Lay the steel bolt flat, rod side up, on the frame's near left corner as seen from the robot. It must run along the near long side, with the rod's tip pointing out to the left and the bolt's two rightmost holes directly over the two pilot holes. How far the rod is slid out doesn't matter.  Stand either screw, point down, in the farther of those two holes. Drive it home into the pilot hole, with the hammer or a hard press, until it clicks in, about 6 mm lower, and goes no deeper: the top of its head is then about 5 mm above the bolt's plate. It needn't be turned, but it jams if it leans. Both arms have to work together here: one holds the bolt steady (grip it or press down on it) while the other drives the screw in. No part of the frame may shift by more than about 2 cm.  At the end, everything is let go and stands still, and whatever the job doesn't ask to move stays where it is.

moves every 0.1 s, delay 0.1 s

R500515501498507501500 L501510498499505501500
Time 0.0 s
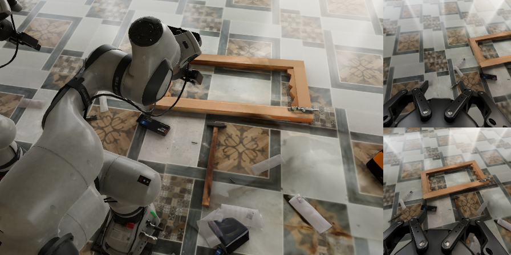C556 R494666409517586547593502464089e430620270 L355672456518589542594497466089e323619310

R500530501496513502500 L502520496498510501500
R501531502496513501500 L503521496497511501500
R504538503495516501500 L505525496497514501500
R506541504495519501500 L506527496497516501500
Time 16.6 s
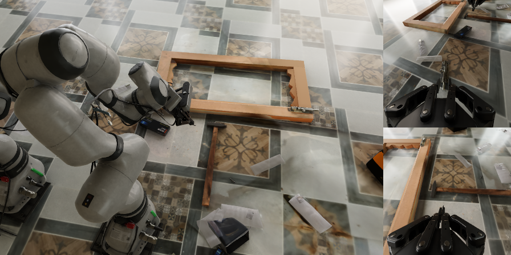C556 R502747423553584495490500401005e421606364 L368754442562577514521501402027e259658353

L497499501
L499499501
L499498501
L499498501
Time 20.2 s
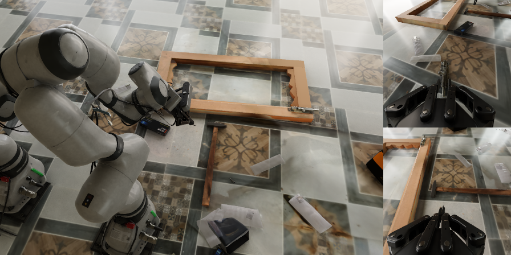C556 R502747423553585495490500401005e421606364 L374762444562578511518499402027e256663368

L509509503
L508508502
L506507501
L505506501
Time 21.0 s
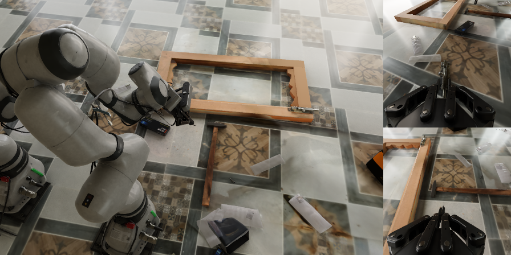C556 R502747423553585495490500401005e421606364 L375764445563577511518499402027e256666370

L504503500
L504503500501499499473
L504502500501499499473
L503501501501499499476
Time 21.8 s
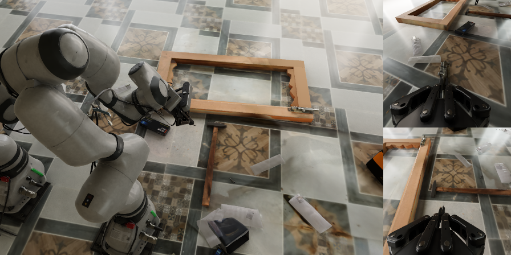C556 R502747423553585495490500401005e421606364 L377765445564576512519500402012e256668370

L498501500
L498501499
L498501499
L498501499
L498501499
L498501499
L498501499
L498501499
L498501499
L498501499
L498501499
L498501499
R499499507500497506495 L498486499
R497499515501495512495 L498471499
R496499519501494515495 L499462499
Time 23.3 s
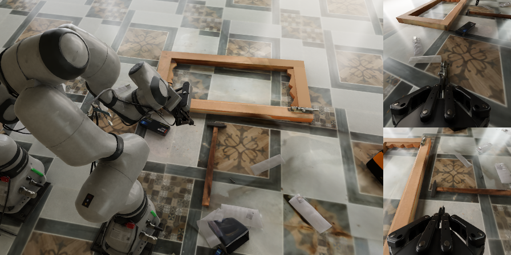C556 R502747423552586495492500400005e424605364 L376764446564576513520500402012e256668369

R494498525502494519495 L511455498499502501490
R491498529502493522495 L522456496499504502490
R490497527502494520495 L526463494498505502490
R490495527501493520495 L536475497497506502490
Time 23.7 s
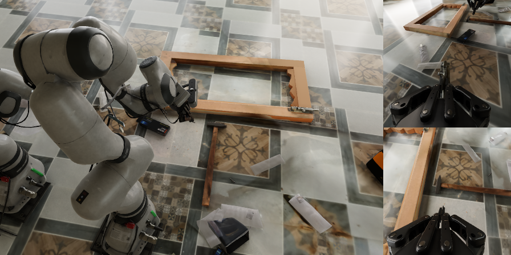C556 R501748429536593499498500400005e437601364 L379753449565575514519502402012e256664369

R490494527500493519495 L544485501497506502490
R490495524499493518495 L547491503497506502490
R490495524498493518495 L551493509497506502490
R490496524497492518495 L554494514498505501490
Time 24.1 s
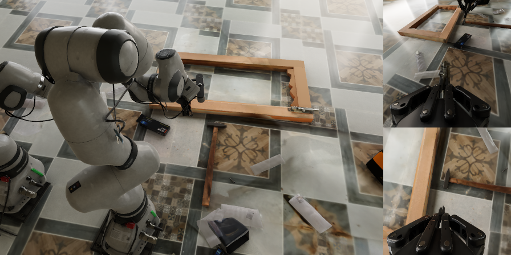C556 R500747436519598503504502400005e449599363 L389751449564576509513501401012e257664381

R490497522496493517495 L551494516499504500490
R490498523496492517495 L553493517500504500490
R491500524495492518495 L554493517500504500490
R492502523495492516495 L551492516500504499490e525510558
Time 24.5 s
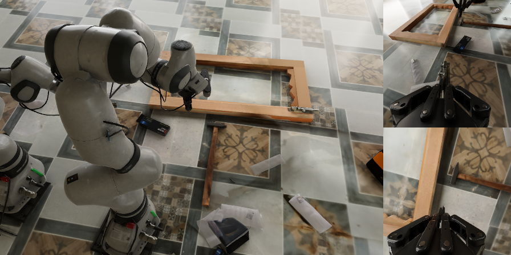C556 R497745442501600503511502401005e452600365 L401751453563577505508500400012e262667398

R493504524494492517495e497520536 L553491516499504499490e530507559
R493506525494492518495e495524542 L555491516499504499490
R493508524494492516495 L553489515499503499490
R496508526493492515495 L555488515499504499490
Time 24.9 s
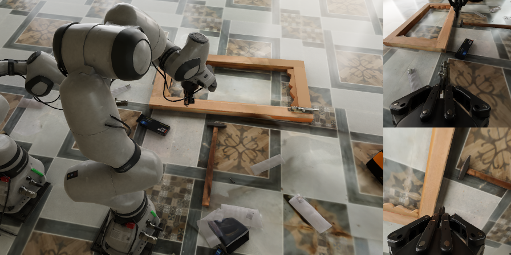C556 R495743448483599500518503402005e454604371 L413752457563578502503501400012e269670413

R496508525492492516495 L557488514499504499490e541499551
R496508524493493516495e499536547 L553488512498504499490e540496546
R495508525493492517495e500542549 L555488512498504498490
R495509526492492517495 L557486513498504498490
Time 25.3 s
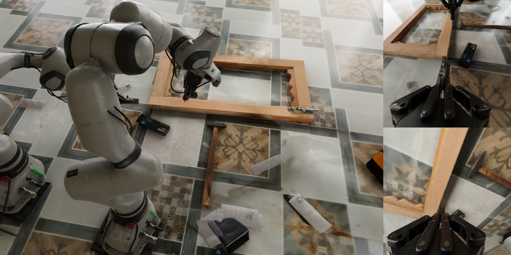C556 R494742454467594495525503403005e454610380 L425753461562578499497501400012e279671425

R495510524491492515495 L554485513498503498490e544494537
R495511525491492516495 L557485512498504497490e546495536
R494512524491492516495e510558547 L556485512498504497490
R493512523491492516495e510560545 L554485511499504497490
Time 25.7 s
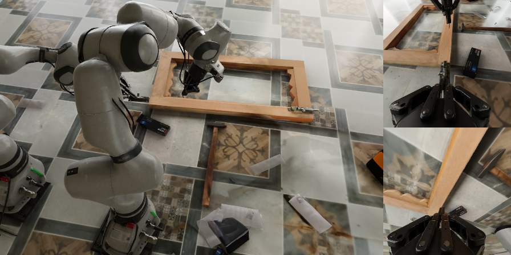C556 R492741460454588487532503405005e456620390 L437754465562579496494500400012e289671435

R495513517492494511495 L544483508500504497490
R492518514493494507495 L537487505500503496490e530493517
R488519510493496506495 L530491502499503496490e525494513
R486517508494497505495e493538522 L526494501499502496490
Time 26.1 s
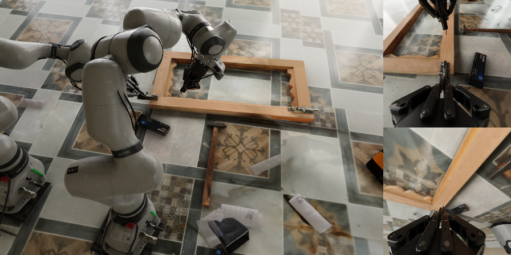C556 R490744465447583481536502407005e457630398 L445754468561579495492500400012e298671440

R486515507494498505495e491536520 L523495500500502497490
R489514504495498504495 L522494500500502497490
R490514503494497503495 L522492499500502497490
R490514502494497502495 L521492498500502497490e519490508
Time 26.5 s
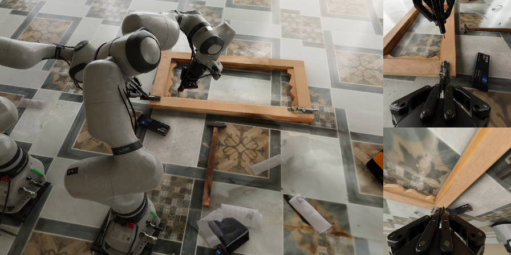C556 R487746468444580480537503407005e456636401 L447757469561579495491500400012e301671442

R490512501494498503495e493527513 L521493498499502496490e519490508
R490512501495499503495e492527513 L521494498499502497490
R492511499495499502495 L518492498
R494512497495498501495 L515492497
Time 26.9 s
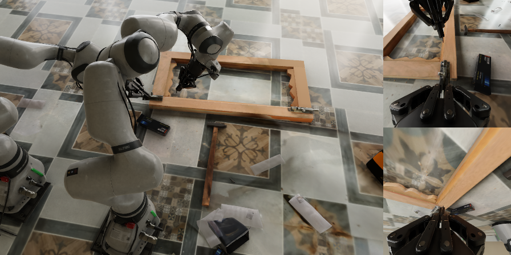C556 R485747470442579479538503408005e455640403 L449758469563578493490499400012e303671443

R495510496495498500495 L514492497
R496508495495499501495 L513492496
R496507495495500501495 L512492496
R496506494495500501495 L512492496
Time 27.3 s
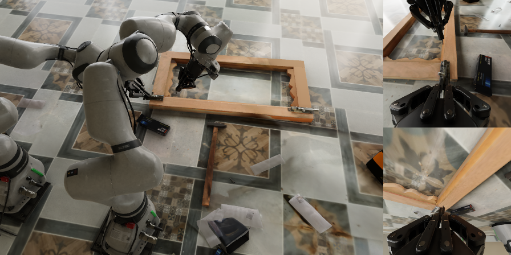C556 R484748469443579478539503408005e454642404 L450758469563577493490499400012e304671443

R497507496496500500495 L511492496
R498506498497500500495 L508492498
R498503499 L503493500
L499494502
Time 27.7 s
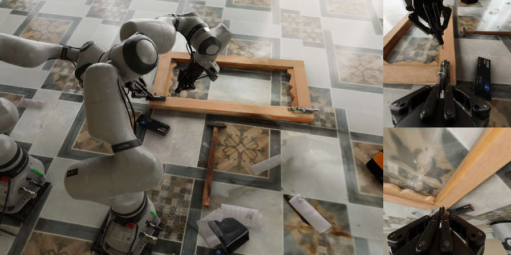C556 R484750468442578475540500409005e454644405 L453757468563577492488499401012e307669444

R500498501 L497496502
R500497501 L497498501
R500498501 L498499499
R499498500 L499499498
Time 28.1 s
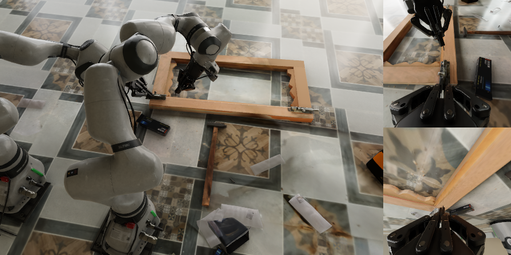C556 R484750469443578475540499408005e454645405 L453756469563578493489500401012e307668444

L499499497
L499499497
L500499496
L500499497
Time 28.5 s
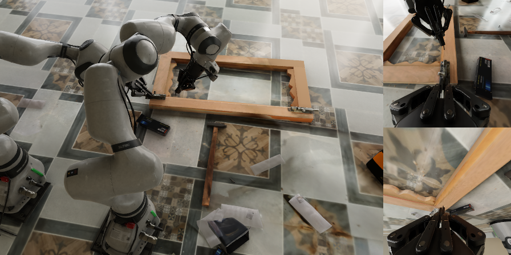C556 R484749469443578475540499408005e454645405 L452756469563578493489500401012e307668444

L501499497
L502499498
L502499499
L502499500
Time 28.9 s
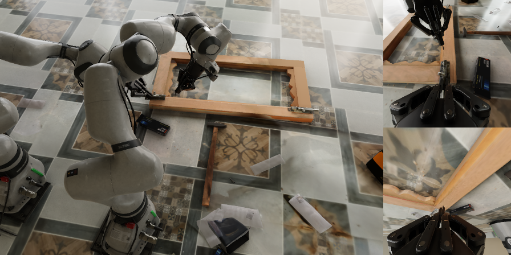C556 R484749469443578475540499408005e454645405 L452756468563578493489500401012e307668444

L502499501
L502499501
L502499501
L501499501
L501499502
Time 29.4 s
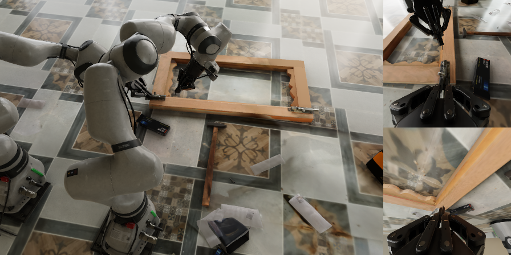C556 R484749469443578475539499408005e454645405 L453756468563577492489499401012e306668444

hold
hold
hold
hold
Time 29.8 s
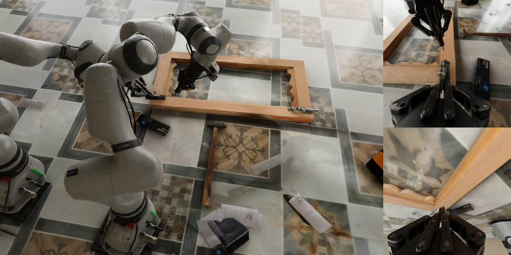C556 R484749468442578475539499408005e454644405 L453755468564577493489499401012e306668444

hold
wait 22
R496503500 L507502497501500503490
R492505500 L513503495501500506490
R489506501 L517504494501500507490
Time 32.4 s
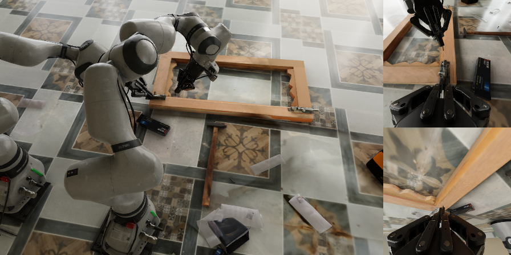C556 R483750469442578475539500408005e453644405 L454756468562578492488500401012e308668445

R487506501 L517502496500499506490
R487505501e484506503 L512501499501498505490
R487505501e483507503 L506501502501498503490
R491504502 L500501504501497503490
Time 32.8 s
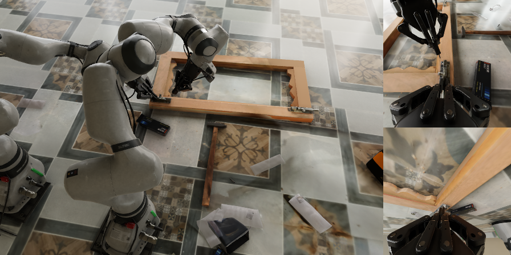C556 R479751469442577475540500408005e452644405 L460757465559580491486500401012e314668446

R494506501 L497501504501497502490
R495508501 L497501504500497502490
R498508501 L497501503500498502490
R500508501 L497502502500498502490
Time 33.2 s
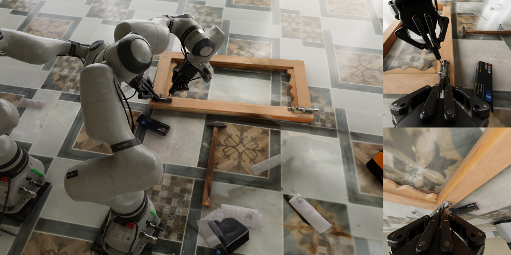C556 R476751469441577475540500408005e450644405 L460757466559580492487500401012e315668447

R502508501 L498502502
R503508502e489515505 L498502502
R503508502e488515505 L499502502
R502507501 L498502502
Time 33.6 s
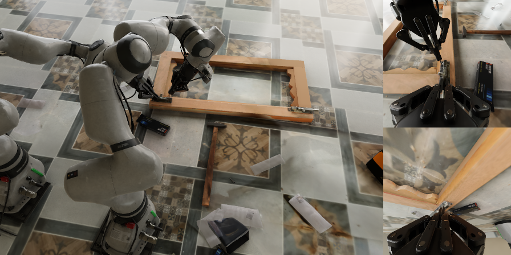C556 R477752469441577476538501408005e449645405 L460757467559580492487500401012e315668447

R501506500 L498501501
R501504499 L498501501
R501503499 L498501501
R501502499 L498501501
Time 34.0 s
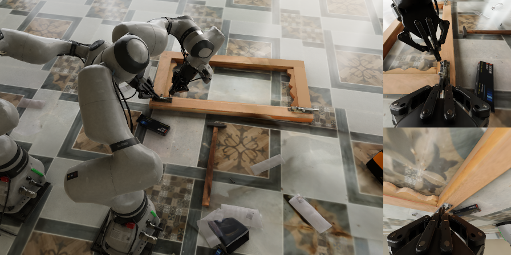C556 R477753469442578476538500407005e447646406 L460757467559580492487500401012e315668447

R500502499 L497501501
L497501501
L497501501
L497501501
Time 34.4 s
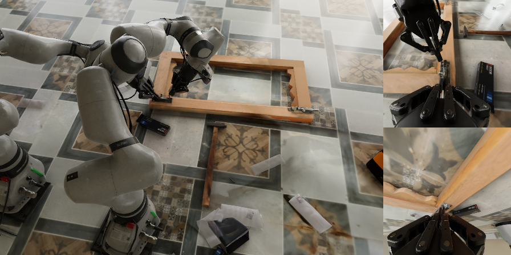C556 R477754469442578475539500408005e446648406 L460757467558581492488499401012e315668447

L497501501
L498501500
hold
hold
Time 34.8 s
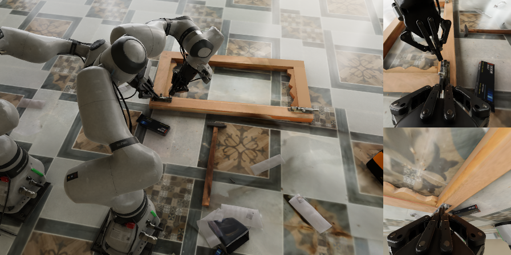C556 R477754469443578475540499408005e446648406 L460758467557582493489500401012e316667447

hold
L500500498
L500500498
L500500498
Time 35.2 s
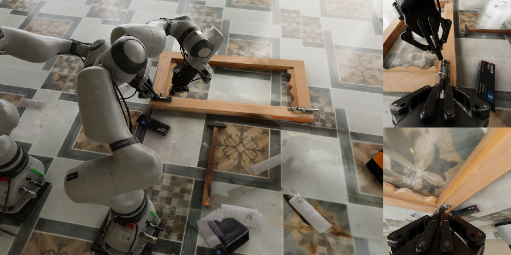C556 R477754469443578475540499408005e446648406 L460758467558581494489500401012e316666447

L500500498
L500500498
L500500498
L500500498
L500500498
L500500498
L500500498
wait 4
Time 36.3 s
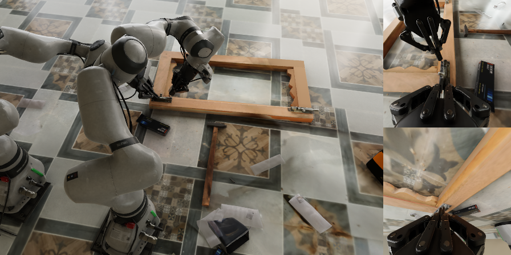C556 R477754469442578475539500408005e446649406 L460758467558581493489500401012e316666447

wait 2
R501500500
R500501500
R500502500
R500503500
R500504500
R501505500
R501506500
R502506501e496507502
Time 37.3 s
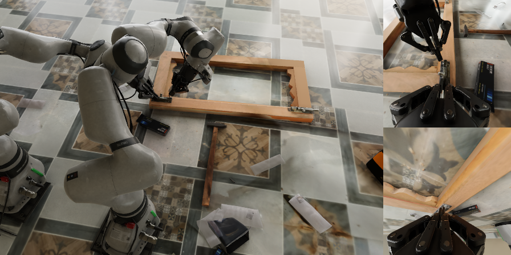C556 R477755469442577475539500408005e447649407 L460758467558581493489500401012e316666447

R502506501e496507502
R501505501
R501505501
R501504501
R501504501
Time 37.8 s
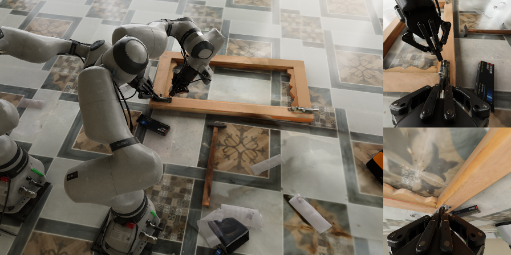C556 R477755469441577475539500408005e447649407 L460758467558581493489500401012e316666447

R501503501
R501502501
hold
hold
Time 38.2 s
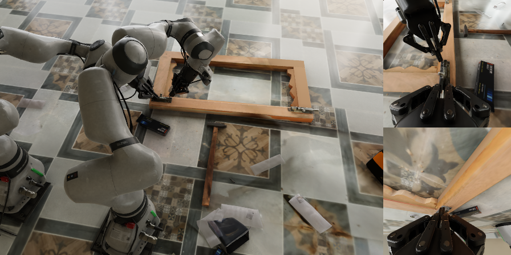C556 R477756469442577475539499408005e446650407 L460758467558581493489500401012e316666447

hold
hold
hold
hold
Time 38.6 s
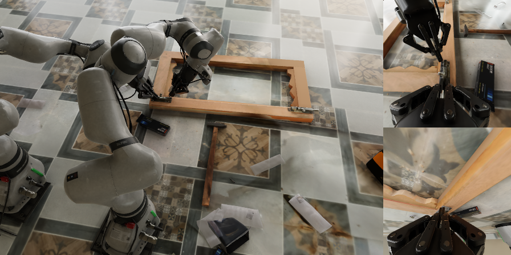C556 R477756469443578475540499408005e446651407 L459758467558581493489500401012e316666447

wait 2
R501500500500500500514
R501500500500500500512
R501493500500500500512
R500489499
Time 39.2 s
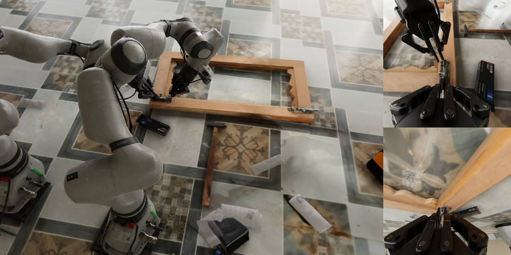C556 R477756469443578475540499408018e446651407 L459758467558581493488500401012e316666447

R499486499
R496488498502505495500
R493490497504510489500
R491493496505515484500
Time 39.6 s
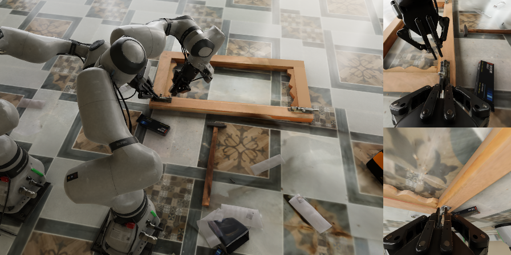C556 R479754471446581478538500407018e442649406 L459758467558581493488500401012e316666447

R487496494505518481500 L500501500
R485497491505519480500e434470471
R486498488505520480500e435475469
R489500487504520479500
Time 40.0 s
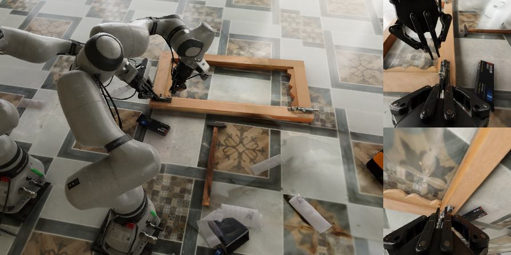C556 R477752473461592490524500403018e427643401 L459758467558581493488500401012e316666447

R491501486503520479500
R493503486502520479500
R495503486501520479500
R498506487500520479500 Le502497500
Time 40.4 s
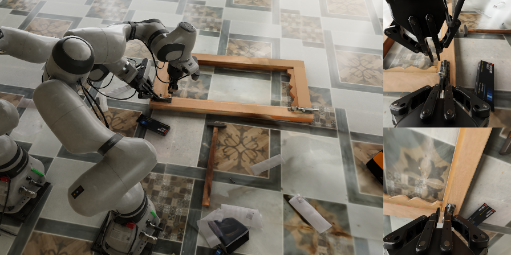C556 R475752472481598498507500400018e411642393 L459758467558581493488500401012e316666447

R501508488499520478500 Le503497500
R504509489499515483500
R506508490499510489500
R508506490499506493500
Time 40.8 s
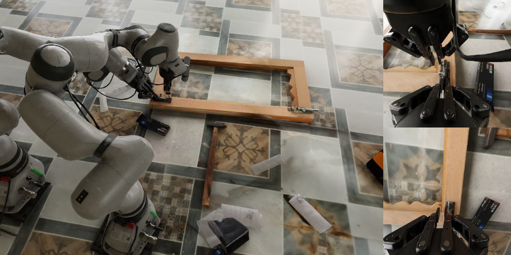C556 R473753471497600500493500400018e402644387 L459758467558581493489499401012e316666447

R508504492499504497500
R506503493500504498500
R503503494500503499500
R502503494
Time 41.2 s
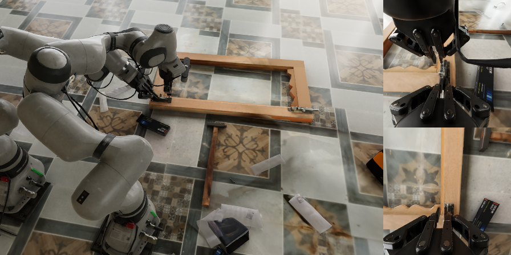C556 R476754470499600500490500400018e400646387 L459758467558581493489499401012e316666447

R499503496
R497502498
R496502499
R496501500
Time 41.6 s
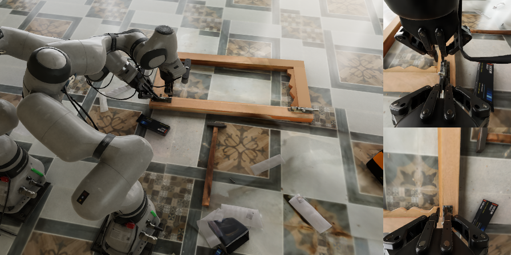C556 R476754469500600500489500401018e400646386 L460758467558581493489499401012e315666447

R497501500
hold
hold
hold
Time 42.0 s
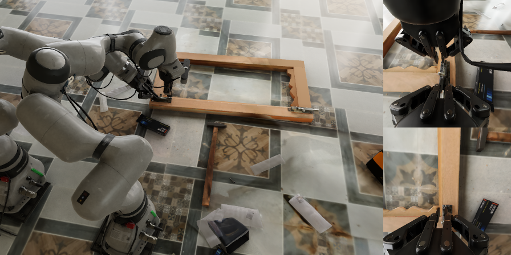C556 R475754469500600500489500401018e399646386 L460758467558581493489499401012e315666447

hold
R499501500500500501483
R498503500500500501483
R498505500500500500486
R499505500500500500495
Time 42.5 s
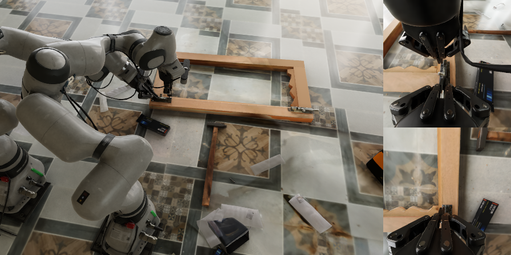C556 R475755469500600499490499401000e399646386 L460758467558581493489499401012e315666447

R500505501
R500505501
R501505501
R502506501
